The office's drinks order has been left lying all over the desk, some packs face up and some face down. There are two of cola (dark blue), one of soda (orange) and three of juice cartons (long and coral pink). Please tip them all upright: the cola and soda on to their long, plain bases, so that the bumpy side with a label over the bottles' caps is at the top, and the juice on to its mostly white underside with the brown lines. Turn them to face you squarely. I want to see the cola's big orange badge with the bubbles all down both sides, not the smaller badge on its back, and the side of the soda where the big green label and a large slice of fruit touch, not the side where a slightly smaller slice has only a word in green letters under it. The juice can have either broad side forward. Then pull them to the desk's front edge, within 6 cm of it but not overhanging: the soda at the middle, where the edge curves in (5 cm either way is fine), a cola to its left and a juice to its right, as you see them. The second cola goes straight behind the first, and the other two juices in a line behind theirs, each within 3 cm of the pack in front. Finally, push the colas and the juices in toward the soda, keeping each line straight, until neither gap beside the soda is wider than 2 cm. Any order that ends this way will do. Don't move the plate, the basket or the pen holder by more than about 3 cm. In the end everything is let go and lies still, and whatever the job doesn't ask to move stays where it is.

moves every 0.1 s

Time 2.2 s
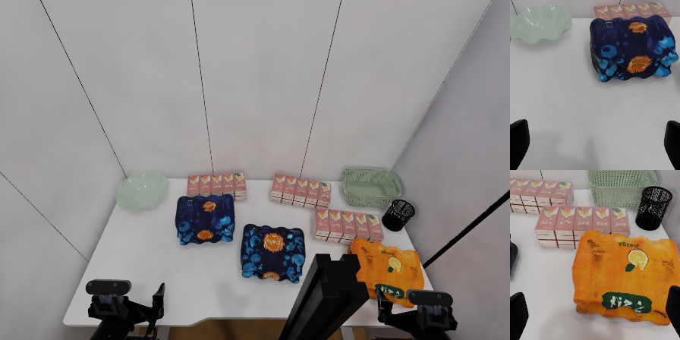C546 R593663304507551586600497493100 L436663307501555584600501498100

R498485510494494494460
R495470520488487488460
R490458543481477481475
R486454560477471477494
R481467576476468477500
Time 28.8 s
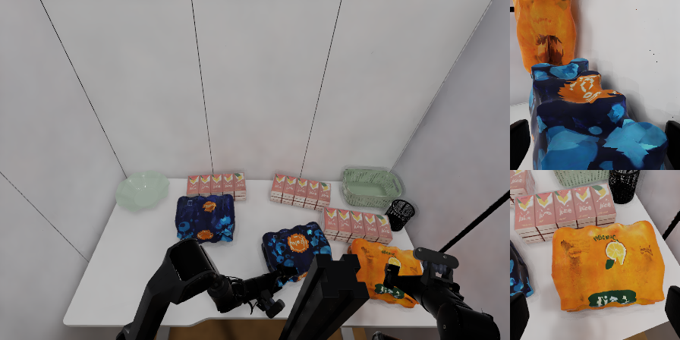C546 R600658314520570568596502470099 L533711330585538537462592491096

L500498504500499499460
L500497503500499499460
L500497503500499499460
L500497503500499499460
L500497502500499499460
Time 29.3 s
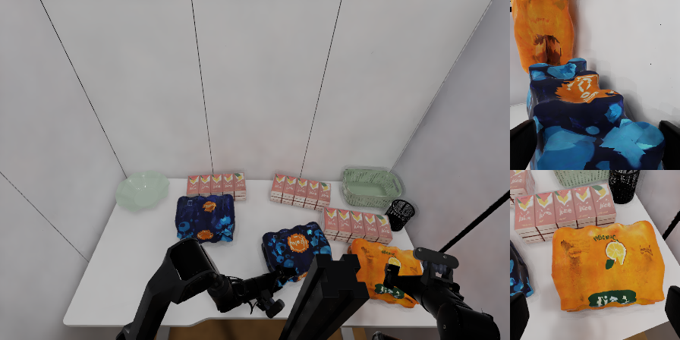C546 R600658314520570568596502470099 L533711330585539537462592491088

L500497502
L501489504501498496490
L502480507501498493490
L501475509497497492490
L500470510494496492490
L499465514489495490490
L498463516486494489490
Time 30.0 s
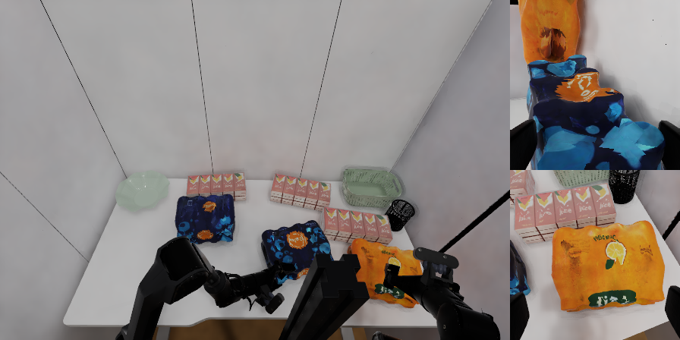C546 R600658314520570568596502470099 L532707332584540536464592482088

L498461519484494489490
L498460520483494489490
L497460523481494489490
L497460526480494489490
L496463527478496489490
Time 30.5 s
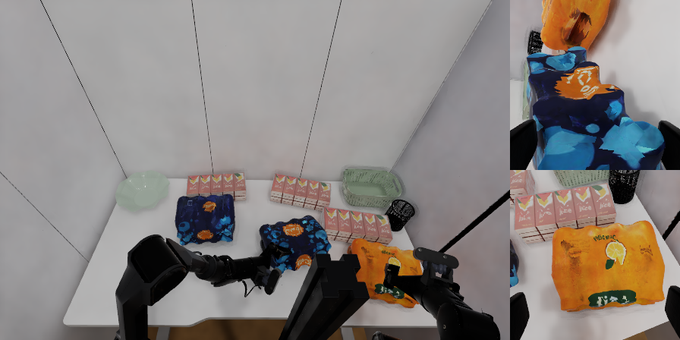C546 R600658314520570568596502470099 L530698338585543530472585456088

L495466528476497489490
L494469529475499488490
L493473529474501487490
L493476530473502486490
L493480529473503486490
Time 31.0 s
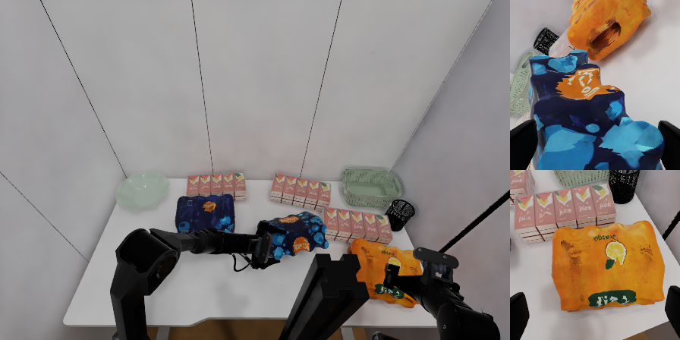C546 R600658314520570568596502470099 L527690349591539514481568429087

L493484529474502488490
L493486529475501489490
L494489529476500491490
L494491528477499492490
L494494528478499493490
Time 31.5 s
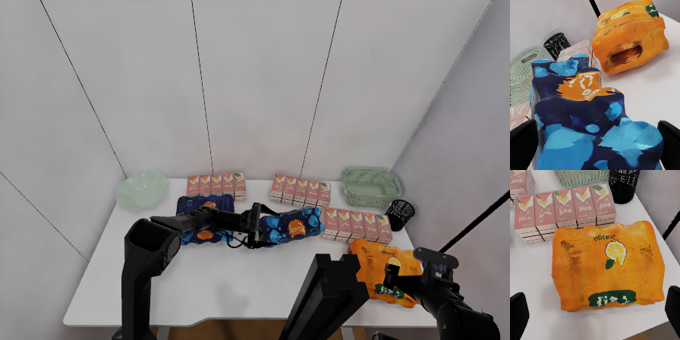C546 R600658314520570568596502470099 L524685360595530502487545412087

L495496527479499493490
L495498526480498496490
L495500524482498499490
L495503523483497503490
L496504521485498506490
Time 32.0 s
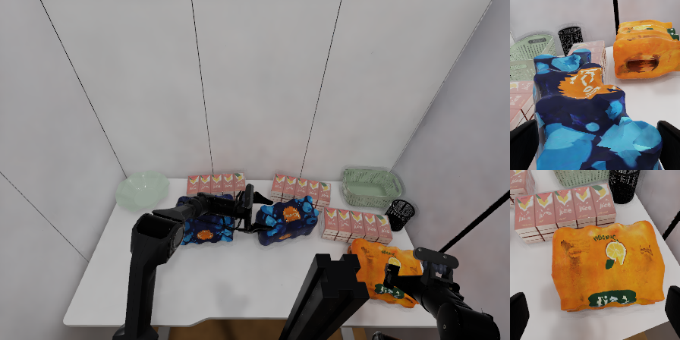C546 R600658314520570568596502470099 L520684373597526499494517402086

L497505516488499506490
L498505512490499506490
L501504505495501503515
L503503499499502502516
L503503498500501501513
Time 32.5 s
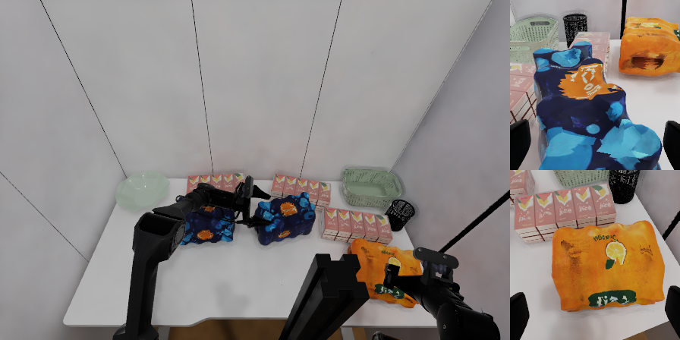C546 R600658314520570568596502470099 L519684379595531497495503400099

L503506498
L503506498
L503506498
L503506498
L502506499
L501505499
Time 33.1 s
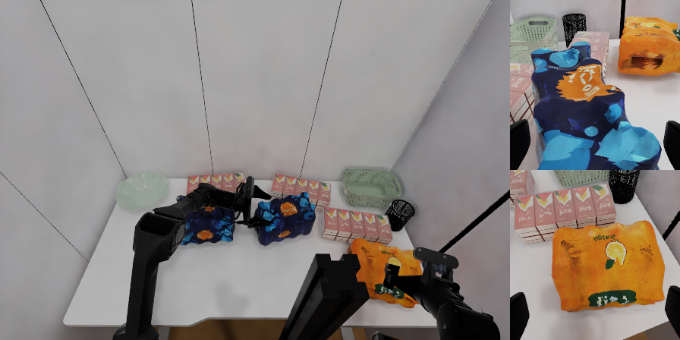C546 R600658314520570568596502470099 L519684378595532496495503400099

L500505500
L500504500
L500502499
hold
hold
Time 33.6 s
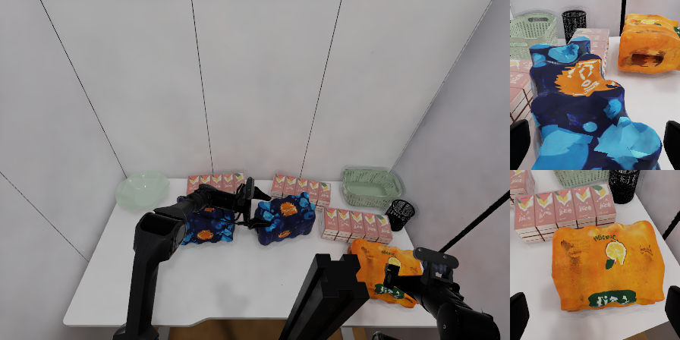C546 R600658314520570568596502470099 L519686378595532497495503400099

hold
hold
R498489515499503508500 L500479500501499498500
R495478530498507516500 L499459500501497497500
R488468552497513523500 L490436507505491495500
R481466565495517527500 L482421515508484493500
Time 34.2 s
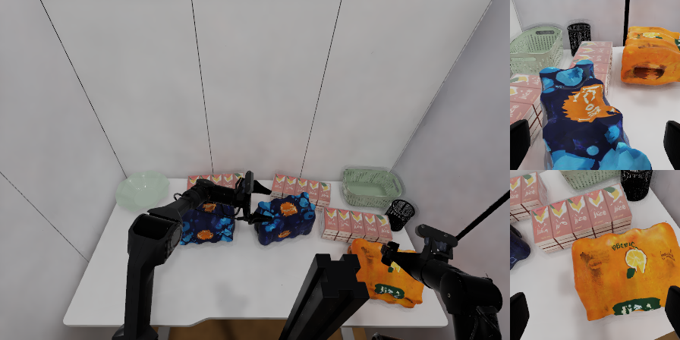C546 R597651326511576565591518463099 L519673378595530502499507400099

R474474572493520526500 L467422530512475493500
R469482573492520524500 L454427544514468492500
R460493570492519520500 L442435549514465493500
R455500567492519518500 L435440548515463494500
R448509562492519515500 L428443541514463495500
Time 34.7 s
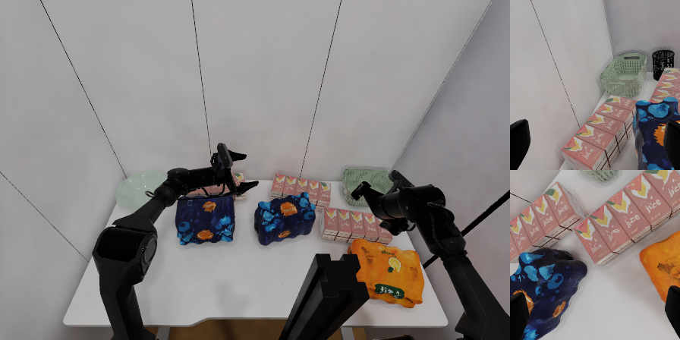C546 R581648358500585552569538438099 L499647394586519547542524413099

R444512557492519514500 L424445536514463496500
R440519550493518512500 L419448527512463497500
R438524544493518510500 L415450520511463497500
R436529536493518508500 L411454509509463498500
R434532531494518507500 L409457502507463498500
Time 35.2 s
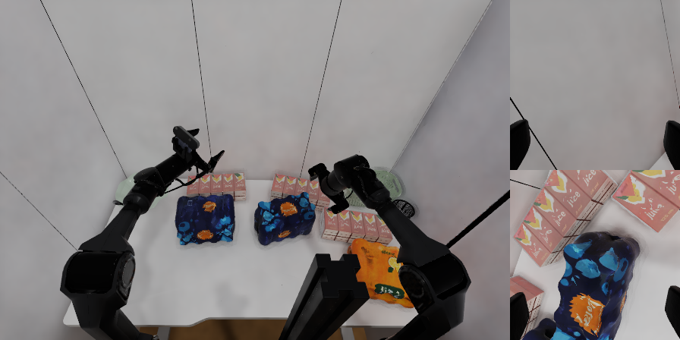C546 R554660379498591542545539419099 L466628404552507585579535449099

R435539524494517506500 L409462491505463497500
R437544518494517504500 L409466484504464497500
R457542510493513501500 L410472474502464496500
R475538504493509498500 L411477466501464496500
R492520500496505498500 L414484456499465495500
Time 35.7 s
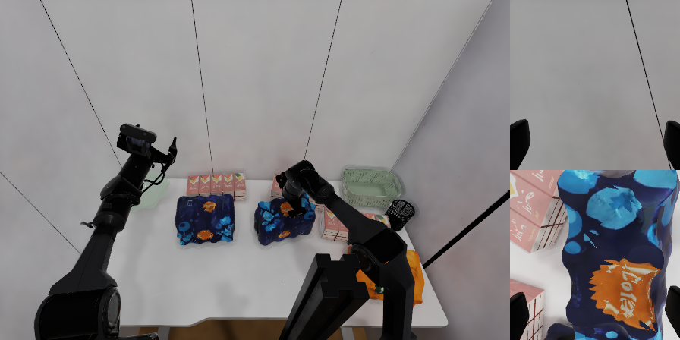C546 R533680385501595533529531409099 L430617395503504600594534496099

R500505500499503498500 L418489449497466495500
R502495500 L425497440495467493500
R502493500 L431502434494467492500
R502493499 L440511428492469490500
R502494499 L448517424491470489500
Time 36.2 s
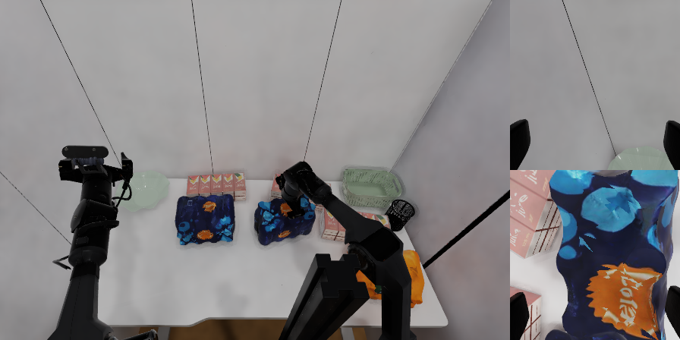C546 R534681385503595532527530409099 L401618370458514590589528537099

R501495499 L461526420489473487500
R500496499 L471531418489474485500
R499496499 L485538418488478483500
R500497499 L495543419488480481500
R500497500 L510548424487484480500
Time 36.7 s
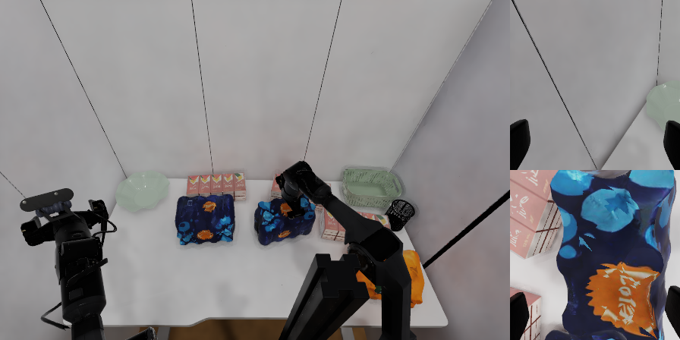C546 R534681385504595532528530409099 L391631339438538568578520560099

L521551429488487479500
L534553435488491478500
L543554441489494477500
L543545456492497480500
L537536469494499484500
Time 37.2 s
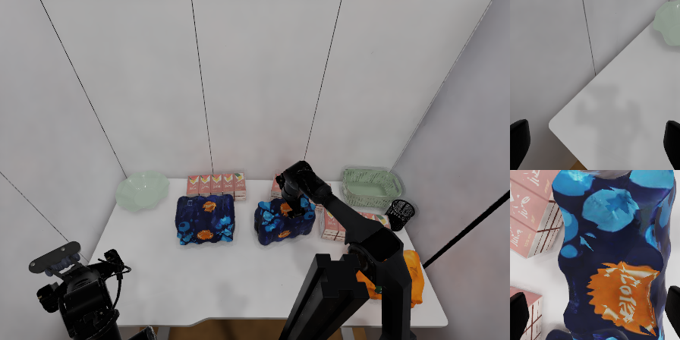C546 R534680385503595532527530409099 L406654310447568551574508567099

L522519484497500491500
L511507494500500496500
L503500500
L501498501
L500497501
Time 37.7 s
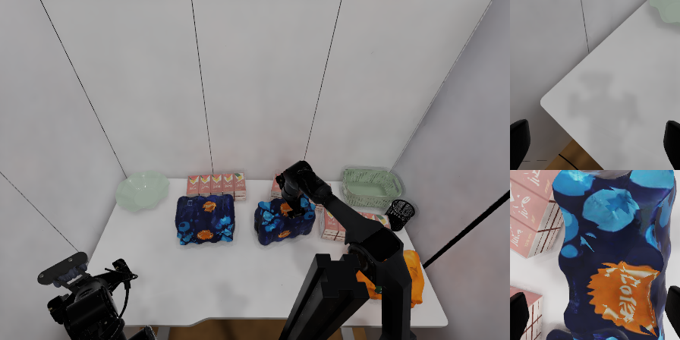C546 R534680385503594533527530409099 L410658307451572549574504567099

L500497501
L500497501
L500497501
L499497501
L499498501
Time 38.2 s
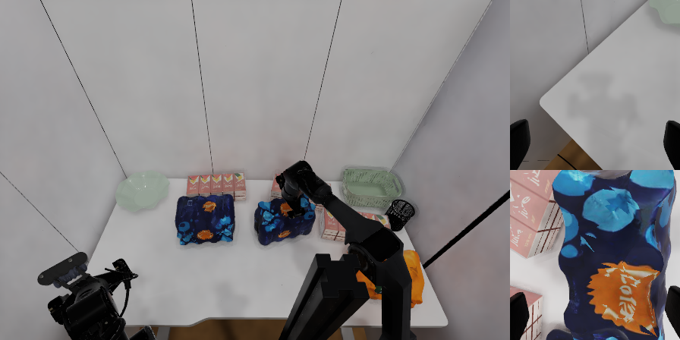C546 R534680385503594533527530409099 L410658307451572549574504567099

L499498501
L499498500
hold
hold
R499509499498500499500
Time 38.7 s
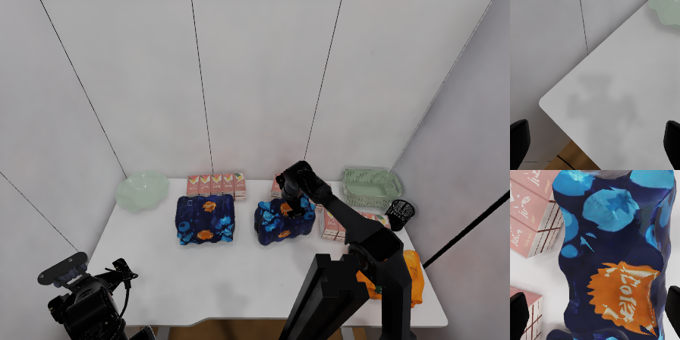C546 R534680385503594533527530409099 L410658307451572550574504567099

R499517499497500498500
R499516499497500498500
R499521499496500498500
R499523498495500497500
R498523498495500497500
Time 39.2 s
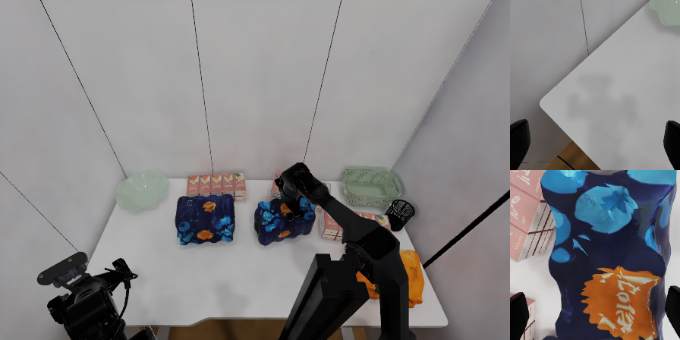C546 R534684385505595530528527408099 L410658307451572550574504567099

R498520498496501498500
R498517499497500498500
R498516499
R497516499
R498514499498500499500
